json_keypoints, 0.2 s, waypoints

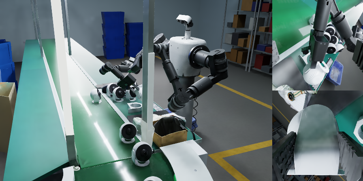R 420 -10 213, -67 26 -70, 39 -67 -63, 44. L 492 105 436, 24 -79 -56, -55 -59 59, 80. Camera 1034 1676 866, -32 -88 -34, -94 34 0
{"right": {"points": [500.4, -41.1, 296.3, 407.2, 11.1, 232.9, 432.5, -31.7, 192.8]}, "left": {"points": [462.9, 200.3, 503.1, 464.8, 75.9, 465.4, 519.7, 134.9, 406.2]}}

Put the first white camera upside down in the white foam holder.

{"right": {"points": [493.1, -51.4, 277.1, 415.7, -39.9, 185.6, 424.1, -56.6, 178.5]}, "left": {"points": [462.9, 200.3, 503.0, 464.8, 75.9, 465.2, 519.6, 134.9, 406.0]}}
